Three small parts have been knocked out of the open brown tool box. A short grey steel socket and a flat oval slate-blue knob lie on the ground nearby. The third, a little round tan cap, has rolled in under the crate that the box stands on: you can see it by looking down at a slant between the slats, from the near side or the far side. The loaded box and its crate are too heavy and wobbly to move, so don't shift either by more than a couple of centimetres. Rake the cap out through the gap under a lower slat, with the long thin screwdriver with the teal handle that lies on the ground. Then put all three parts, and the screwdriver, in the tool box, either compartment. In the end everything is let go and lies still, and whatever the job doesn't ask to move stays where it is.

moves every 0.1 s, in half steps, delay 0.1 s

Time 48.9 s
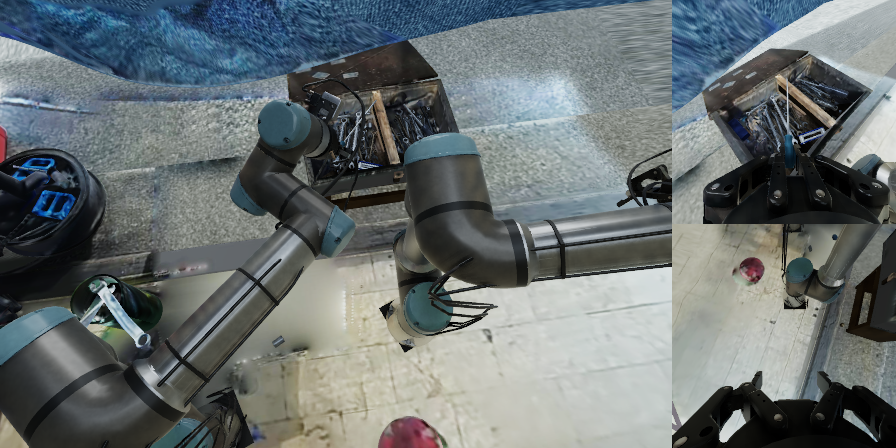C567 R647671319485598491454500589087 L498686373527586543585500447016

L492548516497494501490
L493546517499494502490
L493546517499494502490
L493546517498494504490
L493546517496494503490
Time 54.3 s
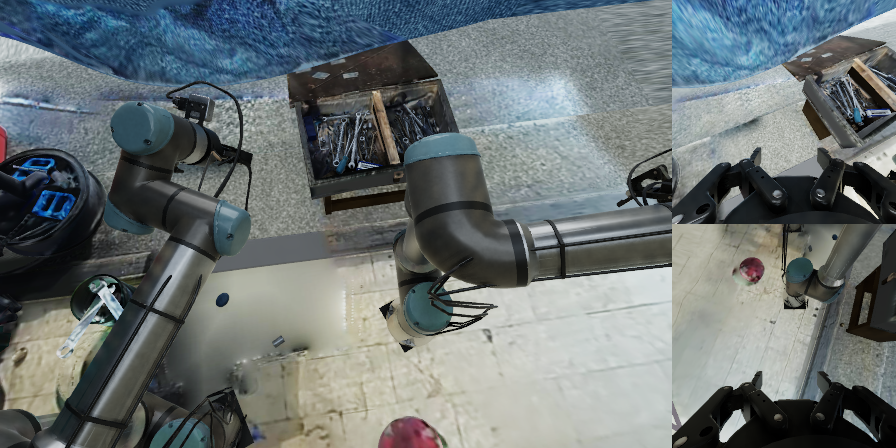C567 R647671319485598491454500589087 L432678363510590543597501477088

L276472368496466500500
L231472306493456501500
L299480345496466500500
L274482290494458499500
L334488334496468500500
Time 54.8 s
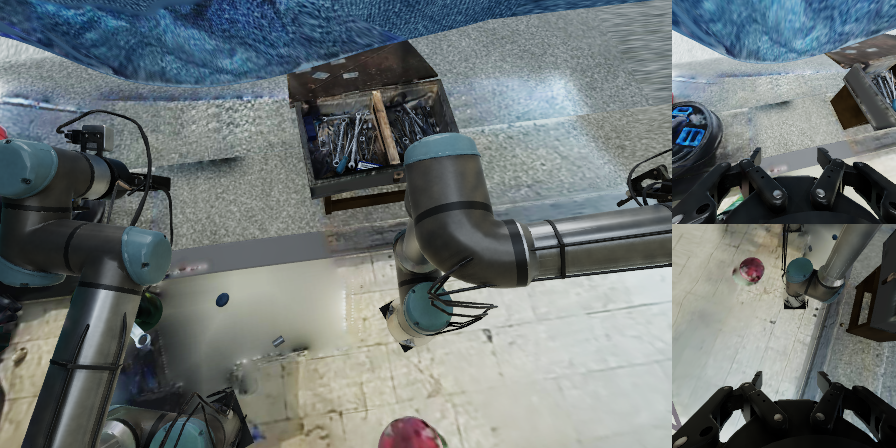C567 R647671319485598491454500589087 L394674340501591541600500497088

L324492290494460499500
L375496339496470500500
L373500311494466499500
L390504313494468499500
L412506336496472498500
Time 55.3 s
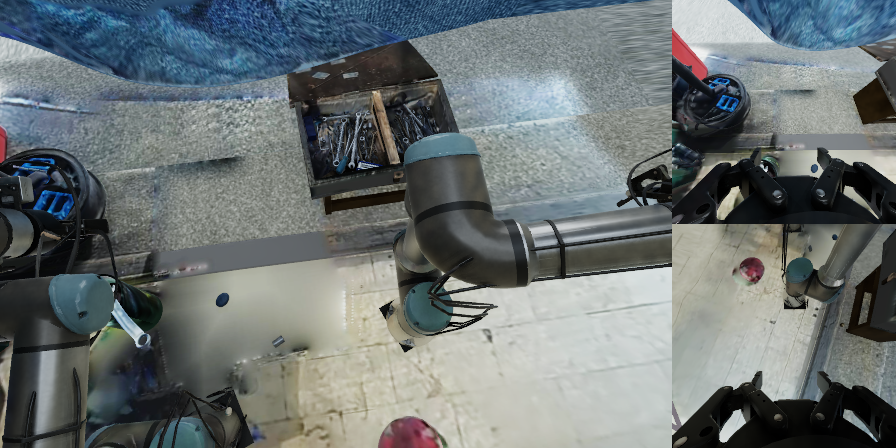C567 R647671319485598491454500589087 L370672313494592539599500515088

L440504378496480498500
L466504423498488499500
L484502458498494499500
L493502478
L497502489
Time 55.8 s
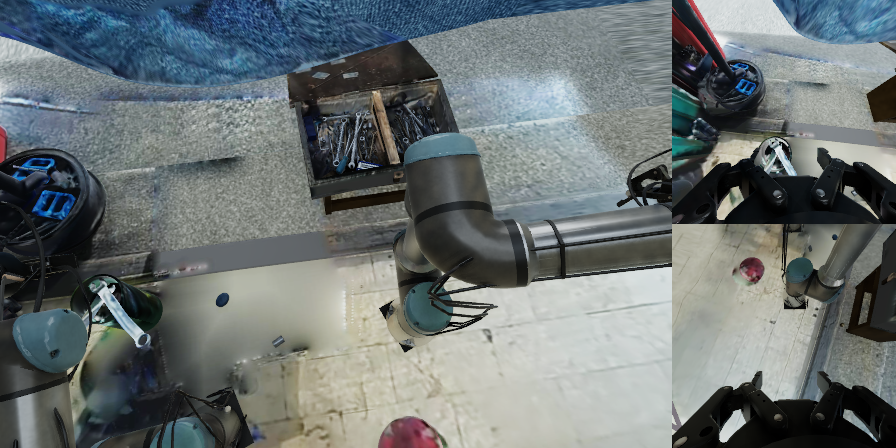C567 R647671319485598491454500589087 L361673296491593536597500525088

L498500495
hold
hold
hold
hold
